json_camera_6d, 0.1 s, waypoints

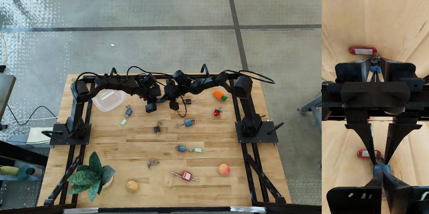R 11 -48 1136, -77 34 54, -11 -91 41, 0. L -29 -37 1147, 50 31 81, -12 -90 42, 17. Camera 1037, -1 -42 -91
{"right": {"position": [0.011, -0.048, 1.136], "rotation": [-0.628, -0.252, -0.736, -0.115, -0.906, 0.408], "gripper": 0.000}, "left": {"position": [-0.029, -0.037, 1.147], "rotation": [-0.855, 0.307, 0.418, -0.120, -0.901, 0.416], "gripper": 0.017}}

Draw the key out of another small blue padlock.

{"right": {"position": [0.012, -0.047, 1.138], "rotation": [-0.626, -0.257, -0.737, -0.117, -0.903, 0.414], "gripper": 0.000}, "left": {"position": [-0.039, -0.035, 1.146], "rotation": [-0.858, 0.304, 0.414, -0.119, -0.902, 0.415], "gripper": 0.007}}
